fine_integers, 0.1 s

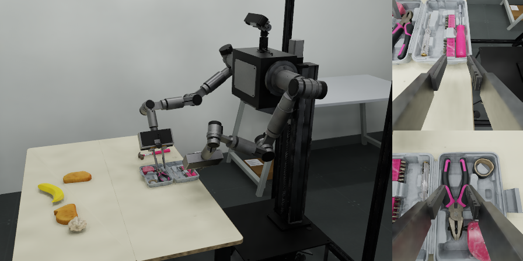R 505 -12 58, -1 56 -83, 100 -1 -1, 29. L 370 99 63, -1 -71 -71, -100 1 1, 28. Camera 939 1679 872, -32 -88 -34, -94 34 0
50462,-1162,5764,-18887,-18697,-5650,2930,37035,9908,6323,17534,-17623,7161,2836

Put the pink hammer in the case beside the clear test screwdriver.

51047,-3005,5721,-20090,-18033,-5133,3012,37035,9900,6316,17535,-17636,7176,2841
